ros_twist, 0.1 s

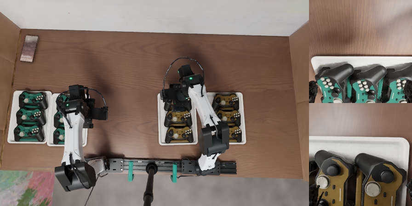R 328 -90 117, -20 38 -91, 98 14 -16, 91. L 252 313 145, 2 8 -100, -100 1 -1, 92. Camera 142 8 1147, 17 -1 -99, 2 -100 1

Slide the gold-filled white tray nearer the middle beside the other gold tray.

right_twist: {linear: {x: -0.094, y: 0.116, z: -0.012}, angular: {x: -0.45, y: -0.27, z: 0.02}}
right_gripper: {position: 0.092}
left_twist: {linear: {x: 0.000, y: 0.000, z: 0.000}, angular: {x: 0.00, y: 0.00, z: 0.00}}
left_gripper: {position: 0.092}
